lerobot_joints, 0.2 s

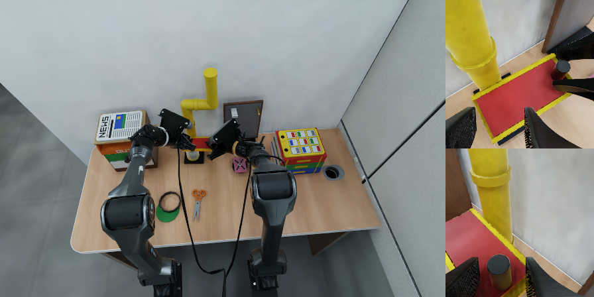R joints -3 107 -57 -81 -39 54, 451 -16 123, 62 63 -47, 70 -71 -2, 40. L joints 0 99 -73 -34 43 55, 435 82 165, 50 -38 -78, -57 -82 3, 42. Camera -118 -34 916, 55 -2 -83, -7 -100 -2
{"right_j1.pos": -3.2, "right_j2.pos": 106.9, "right_j3.pos": -57.2, "right_j4.pos": -80.8, "right_j5.pos": -39.2, "right_j6.pos": 54.4, "right_grip.pos": 40, "left_j1.pos": 0.0, "left_j2.pos": 98.6, "left_j3.pos": -73.2, "left_j4.pos": -33.8, "left_j5.pos": 42.9, "left_j6.pos": 55.2, "left_grip.pos": 42}

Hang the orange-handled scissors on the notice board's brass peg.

{"right_j1.pos": -2.8, "right_j2.pos": 107.4, "right_j3.pos": -56.9, "right_j4.pos": -79.9, "right_j5.pos": -39.1, "right_j6.pos": 52.2, "right_grip.pos": 40, "left_j1.pos": 0.1, "left_j2.pos": 97.9, "left_j3.pos": -73.9, "left_j4.pos": -33.0, "left_j5.pos": 43.3, "left_j6.pos": 54.2, "left_grip.pos": 42}
